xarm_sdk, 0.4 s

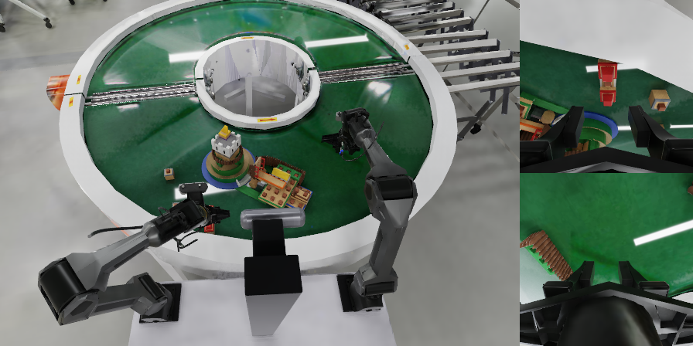R 447 -313 131, 23 -17 -96, 28 95 -10, 31. L 210 166 123, 41 -1 -91, -4 100 -3, 51. Camera -181 28 920, 57 -4 -82, -5 -100 1
right.set_servo_cartesian([447.2, -313.3, 131.3, -173.8, 15.7, 165.2])
right.set_gripper_position(313)
left.set_servo_cartesian([210.5, 165.8, 122.9, -178.1, 23.9, -177.0])
left.set_gripper_position(503)

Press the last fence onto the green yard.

right.set_servo_cartesian([459.2, -361.8, 133.0, -176.4, 14.7, 170.9])
right.set_gripper_position(320)
left.set_gripper_position(506)
